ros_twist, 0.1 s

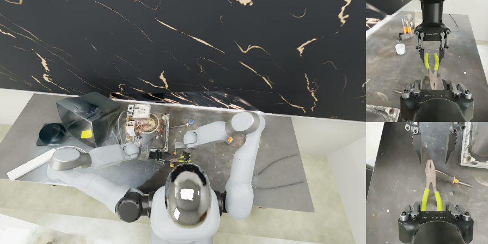R 333 -15 134, -3 14 -99, 100 9 -1, 47. L 327 78 162, 6 -78 -62, -100 -8 -1, 50. Camera -88 29 1347, 51 -3 -86, -3 -100 2

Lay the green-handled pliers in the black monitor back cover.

right_twist: {linear: {x: 0.000, y: 0.000, z: 0.000}, angular: {x: 0.00, y: 0.00, z: 0.00}}
right_gripper: {position: 0.003}
left_twist: {linear: {x: 0.000, y: 0.000, z: 0.000}, angular: {x: 0.00, y: 0.00, z: 0.00}}
left_gripper: {position: 0.050}
